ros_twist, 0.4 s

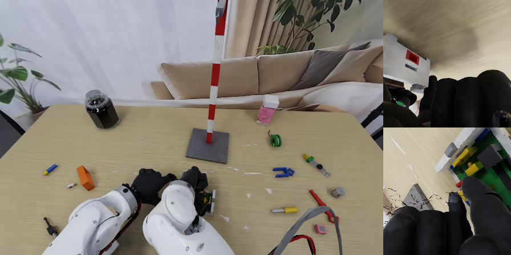R 401 -38 37, -5 -25 -97, -99 16 1, 12, tips 16 -139 197, 21 -148 186, -4 -128 129, 4 -129 100, 23 -132 101. L 404 86 27, -10 -50 -86, 98 -20 0, 69, tips -42 112 201, -24 201 197, -21 139 96, -6 135 87, 10 128 81. Camera 161 -12 621, 68 1 -74, 0 -100 -1

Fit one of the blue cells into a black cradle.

right_twist: {linear: {x: 0.002, y: 0.001, z: 0.018}, angular: {x: 0.01, y: -0.01, z: 0.00}}
right_gripper: {position: 0.021}
right_thumb: {thumb_x: -0.004, thumb_y: 0.005, thumb_z: 0.003}
right_index: {index_x: -0.002, index_y: -0.009, index_z: 0.007}
right_middle: {middle_x: 0.000, middle_y: 0.000, middle_z: 0.000}
right_ring: {ring_x: 0.000, ring_y: 0.000, ring_z: 0.000}
right_little: {little_x: 0.000, little_y: 0.000, little_z: 0.000}
left_twist: {linear: {x: 0.000, y: 0.000, z: 0.000}, angular: {x: 0.00, y: 0.00, z: 0.00}}
left_gripper: {position: 0.025}
left_thumb: {thumb_x: 0.000, thumb_y: 0.000, thumb_z: 0.000}
left_index: {index_x: 0.000, index_y: 0.000, index_z: 0.000}
left_middle: {middle_x: 0.000, middle_y: 0.000, middle_z: 0.000}
left_ring: {ring_x: 0.000, ring_y: 0.000, ring_z: 0.000}
left_little: {little_x: 0.000, little_y: 0.000, little_z: 0.000}
